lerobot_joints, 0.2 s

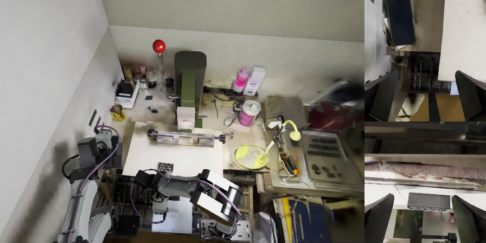R joints 67 102 54 -37 18 -112, 202 25 22, 31 -5 -95, 4 100 -5, 86. L joints 14 53 33 -26 10 10, 253 268 114, 70 0 -71, 0 -100 1, 87. Camera -83 -37 947, 54 0 -84, 4 -100 2
{"right_j1.pos": 66.7, "right_j2.pos": 102.0, "right_j3.pos": 53.7, "right_j4.pos": -37.2, "right_j5.pos": 17.9, "right_j6.pos": -112.4, "right_grip.pos": 98, "left_j1.pos": 13.7, "left_j2.pos": 53.2, "left_j3.pos": 32.8, "left_j4.pos": -25.8, "left_j5.pos": 9.8, "left_j6.pos": 9.7, "left_grip.pos": 100}

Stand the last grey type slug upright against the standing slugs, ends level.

{"right_j1.pos": 65.2, "right_j2.pos": 98.2, "right_j3.pos": 60.7, "right_j4.pos": -53.3, "right_j5.pos": 4.3, "right_j6.pos": -114.1, "right_grip.pos": 100, "left_j1.pos": 13.7, "left_j2.pos": 53.2, "left_j3.pos": 32.8, "left_j4.pos": -25.8, "left_j5.pos": 9.8, "left_j6.pos": 9.7, "left_grip.pos": 100}
